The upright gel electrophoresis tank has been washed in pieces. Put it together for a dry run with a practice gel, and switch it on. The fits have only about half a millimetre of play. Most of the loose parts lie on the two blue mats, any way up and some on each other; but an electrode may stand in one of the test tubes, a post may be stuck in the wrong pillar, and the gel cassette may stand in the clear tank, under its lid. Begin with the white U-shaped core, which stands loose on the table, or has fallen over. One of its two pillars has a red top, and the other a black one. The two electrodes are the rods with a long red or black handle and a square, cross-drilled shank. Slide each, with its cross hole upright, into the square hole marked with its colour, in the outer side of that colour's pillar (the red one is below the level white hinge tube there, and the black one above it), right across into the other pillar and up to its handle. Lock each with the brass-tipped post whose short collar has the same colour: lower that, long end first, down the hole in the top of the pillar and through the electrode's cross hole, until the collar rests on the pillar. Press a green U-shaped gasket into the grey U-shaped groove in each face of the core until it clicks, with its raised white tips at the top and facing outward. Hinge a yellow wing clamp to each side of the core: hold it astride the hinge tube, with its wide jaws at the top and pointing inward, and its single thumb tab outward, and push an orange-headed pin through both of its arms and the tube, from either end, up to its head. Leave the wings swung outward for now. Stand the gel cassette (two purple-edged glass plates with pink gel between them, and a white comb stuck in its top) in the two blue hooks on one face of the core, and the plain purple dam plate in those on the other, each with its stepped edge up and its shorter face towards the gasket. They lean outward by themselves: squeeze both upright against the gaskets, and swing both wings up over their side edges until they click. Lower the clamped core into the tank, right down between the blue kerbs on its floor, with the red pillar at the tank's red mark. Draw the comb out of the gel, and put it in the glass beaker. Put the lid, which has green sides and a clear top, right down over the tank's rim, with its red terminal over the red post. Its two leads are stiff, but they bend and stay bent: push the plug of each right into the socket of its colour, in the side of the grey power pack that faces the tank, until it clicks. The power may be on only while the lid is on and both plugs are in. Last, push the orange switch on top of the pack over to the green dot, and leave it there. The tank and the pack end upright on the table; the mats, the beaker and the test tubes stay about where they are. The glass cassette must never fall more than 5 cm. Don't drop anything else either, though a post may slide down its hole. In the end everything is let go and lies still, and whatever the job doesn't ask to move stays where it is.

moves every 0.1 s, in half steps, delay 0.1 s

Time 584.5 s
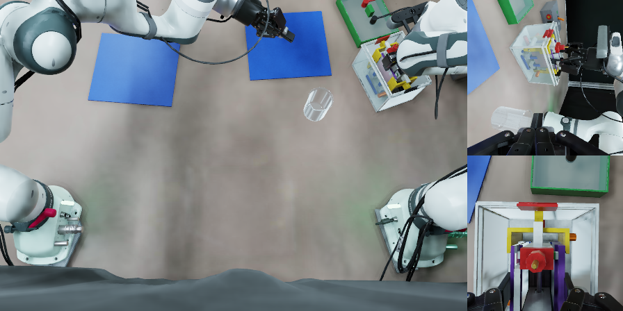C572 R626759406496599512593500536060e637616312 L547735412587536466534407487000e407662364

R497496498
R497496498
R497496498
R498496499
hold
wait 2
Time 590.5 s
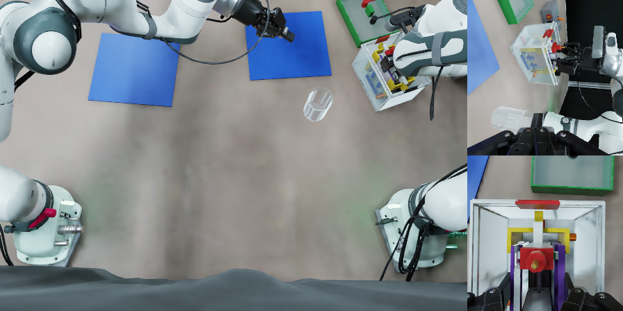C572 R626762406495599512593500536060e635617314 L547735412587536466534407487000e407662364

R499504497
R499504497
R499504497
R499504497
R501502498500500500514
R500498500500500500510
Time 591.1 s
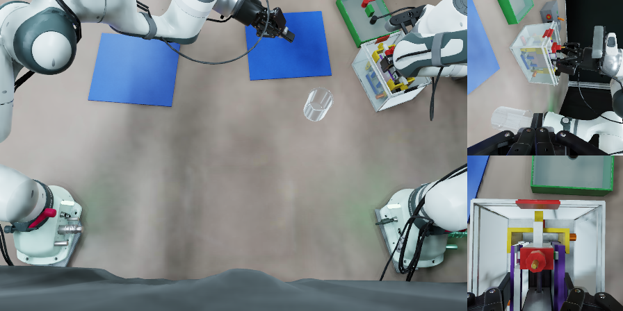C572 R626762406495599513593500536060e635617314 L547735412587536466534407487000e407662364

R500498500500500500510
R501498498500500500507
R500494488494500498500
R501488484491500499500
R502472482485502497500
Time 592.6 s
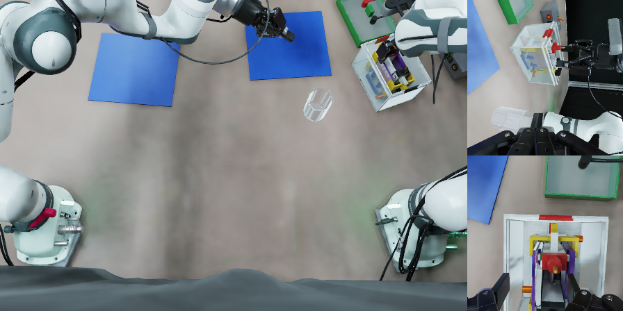C572 R620751407496600503593503537070e637616309 L547735412587536466534407487000e407662364

R513496473492504490500
R517496473491504492500
R520496473491506492500
R522496474491506492500
R521496475493506493500
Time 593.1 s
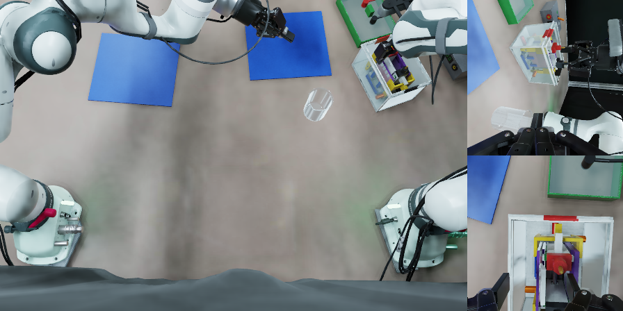C572 R619751406497600502593502537070e637616309 L547735412587536466534407487000e407662364

R519496479494504494500
R516496486496502495500
R511498490
R508500495
R502502497
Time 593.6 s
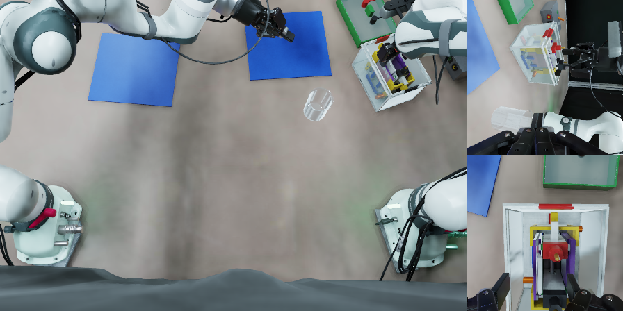C572 R621750403500600499594500535070e637616308 L547735412587536466534407487000e407662364

hold
R499504497
R498504499
hold
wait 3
R496500500502500501460
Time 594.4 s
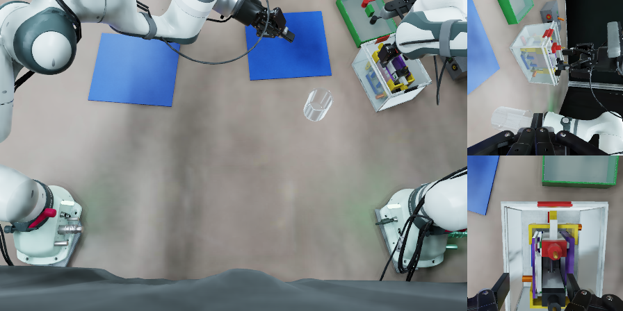C572 R622751403500600499594500535070e637616308 L547735412587536466534407487000e407662364

R492500497502500501460
R492504497502500501460
R494508498502500501468
R494512501502500501483
R496516502503500499494
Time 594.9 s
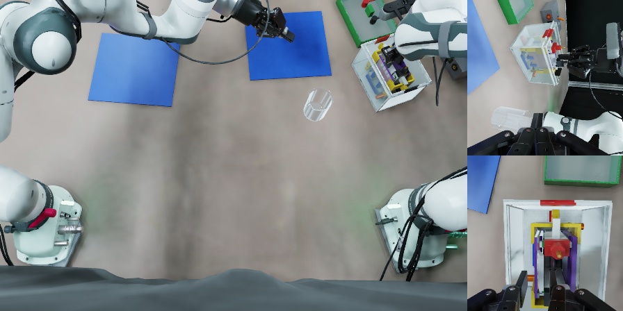C572 R621751402500600498594500535026e637616308 L547735412587536466534407487000e407662364

R497516505
R497520505
R497522508
R499522509
R499522509
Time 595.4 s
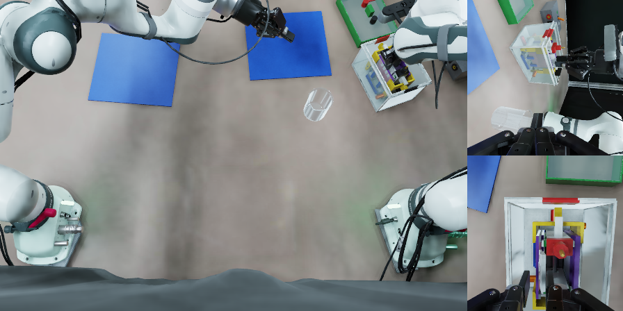C572 R621753401500600499593500536023e637616308 L547735412587536466534407487000e407662364

R499518509
R498516511
R498514511
R498512511
R498512511
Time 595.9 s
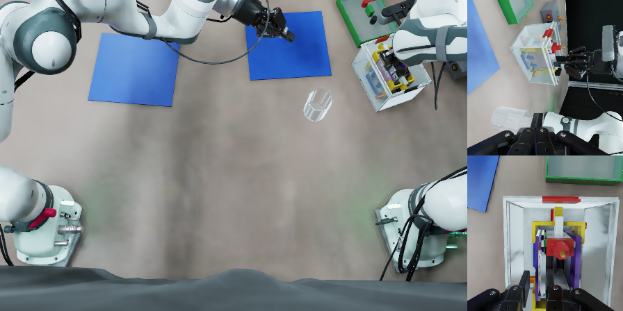C572 R621754401500600499593500536023e637616309 L547735412587536466534407487000e407662364

R499512509
R497510508
R498504506
R498500506
R498496506
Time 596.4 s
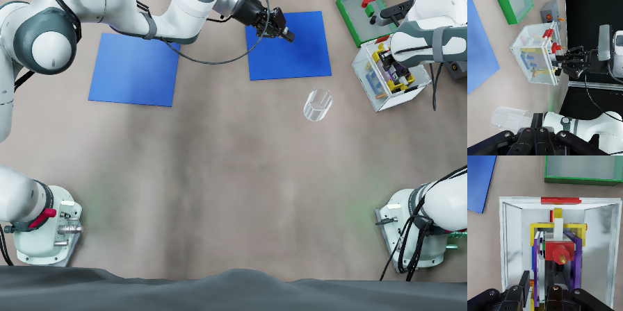C572 R621756402501600500593499536023e636616310 L547735412587536466534407487000e407662364

R497494505
R497496501
hold
R498498496
R498500496
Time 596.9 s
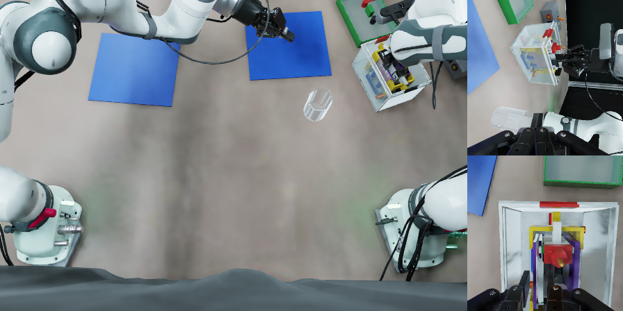C572 R621755403501600500593499536023e636616311 L547735412587536466534407487000e407662364

R498500496
R498500496
R498500496
hold
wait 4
R500498500499500502476
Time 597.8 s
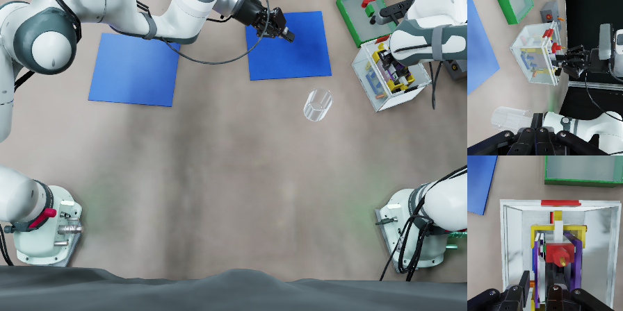C572 R621755402501600499594500535023e636616311 L547735412587536466534407487000e407662364

R500498500499500502476
R502498501500500500476
R502498501502498501491
R502500501502498501494
R502500501502498501494
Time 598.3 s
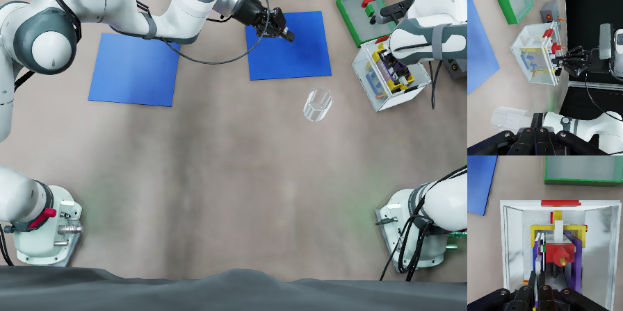C572 R620755402500600499594500535005e636616311 L547735412587536466534407487000e407662364

R502500501502498501494
hold
hold
hold
hold
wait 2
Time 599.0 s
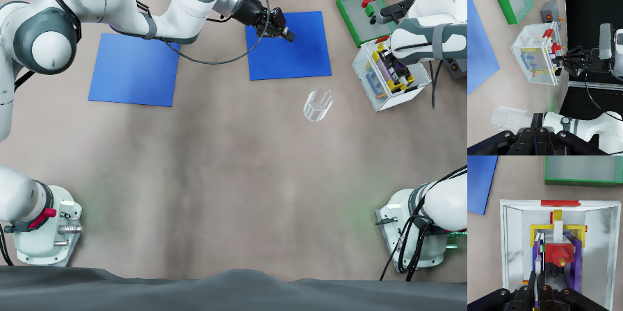C572 R621755403500600499594500535005e636616311 L547735412587536466534407487000e407662364

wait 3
R499498497
R499496497
R499492497
R499490497
R499486497
R499482497
R499478497
R500474496
R500468496
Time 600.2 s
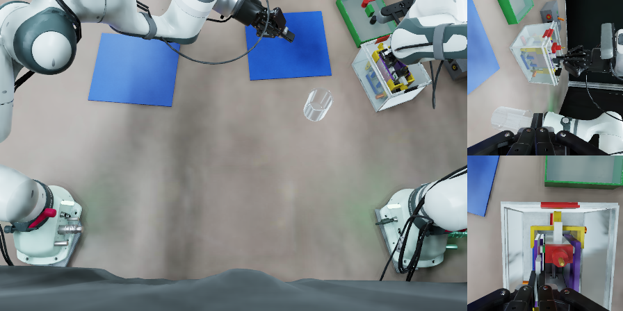C572 R620755403500600500594500535005e636616310 L547735412587536466534407487000e407662364

R502464497
R502460497
R504456498
R504440498
R505426496
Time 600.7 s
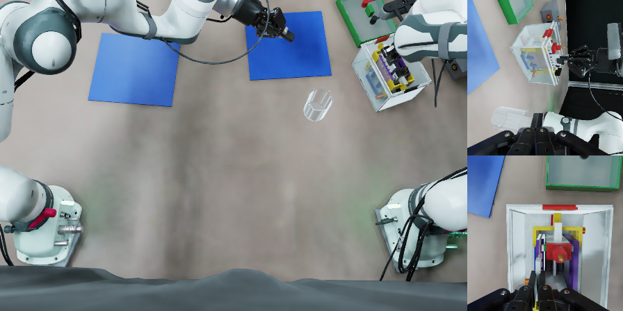C572 R620750403498600501594501535005e638616306 L547735412587536466534407487000e407662364

R494412491
R483404489496500495494
R459426483497500493494
R437454476498502492494
R422478473498502492494
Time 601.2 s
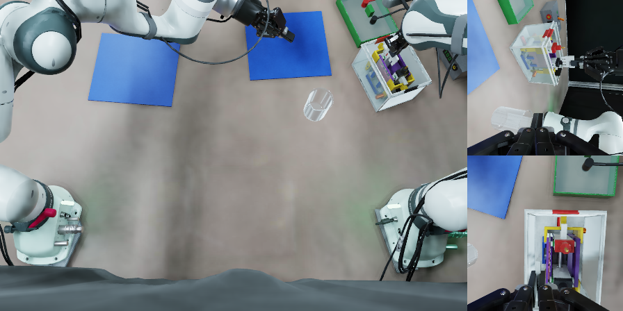C572 R616738402496600501593503537005e641615299 L547735412587536466534407487000e407662364

R414496468497504491494
R415502466495504492494
R416506465495504492494
R444506473494504494494
R443508470496506495494
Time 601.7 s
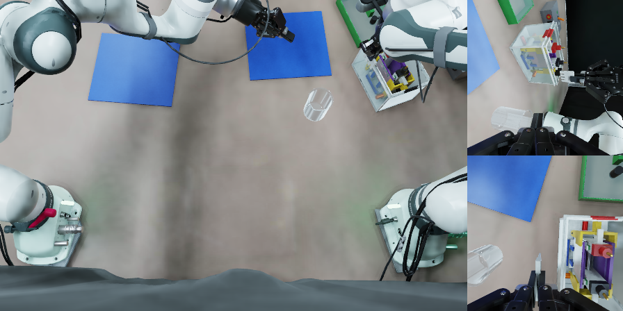C572 R599736397498600502593501538005e639615297 L547735412587536466534407487000e407662364

R439512465495506497494
R427514458496506495494
R420518451496506495494
R418520447496506495494
R420522446496506495494
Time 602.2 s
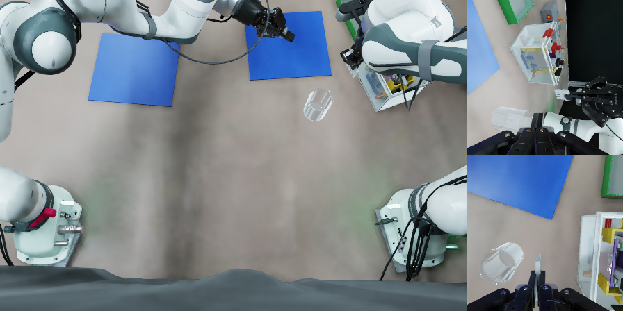C572 R586737390498600501593502538005e638615296 L547735412587536466534407487000e407662364

R445518464498506496494
R453522470498506496494
R460526474499506497494
R461528472499506497494
R461528472499506497494
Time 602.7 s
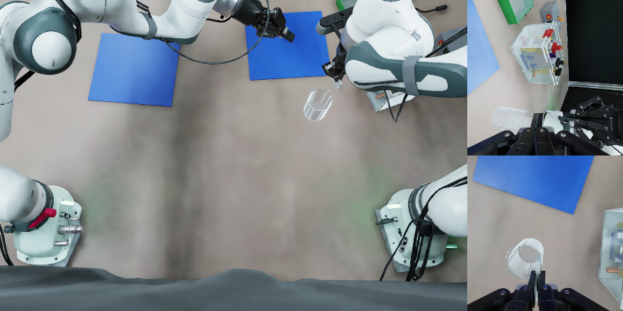C572 R575739383498600500593502538005e636615297 L547735412587536466534407487000e407662364

R469524478498506496494
R478524486498506496494
R485526490498506496494
R488528492499506497494
R488530492499506497494
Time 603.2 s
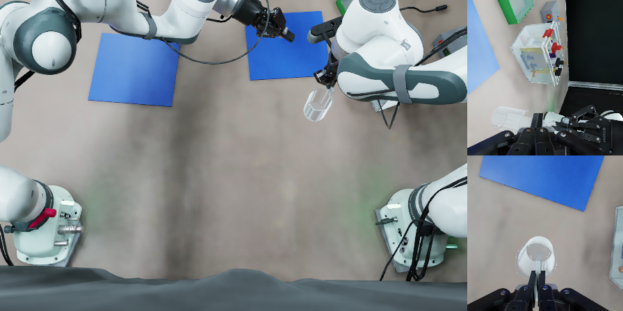C572 R571742379498600500593501538005e634615298 L547735412587536466534407487000e407662364

R488528492499504497494
R488528490498504496494
R488524492498506496494
R490518493498506496494
R493514496499506497494
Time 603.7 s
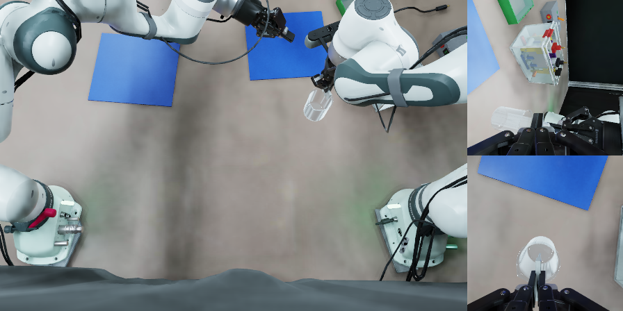C572 R570746378499600500593501538005e632615299 L547735412587536466534407487000e407662364

R493510496
R495508497
R495508497
R495508497
R497506501
